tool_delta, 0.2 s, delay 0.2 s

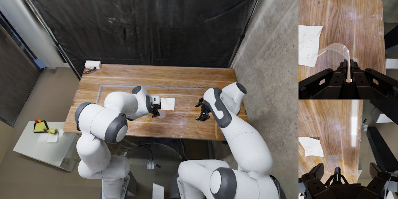R 291 952 502, -44 89 7, -9 3 -100, 85. L 51 1121 582, 42 91 -2, -1 -2 -100, 5. Camera 1246, -1 85 53, 100 1 0

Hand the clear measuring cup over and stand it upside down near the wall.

R508464532498456500500 L536511463500546505495
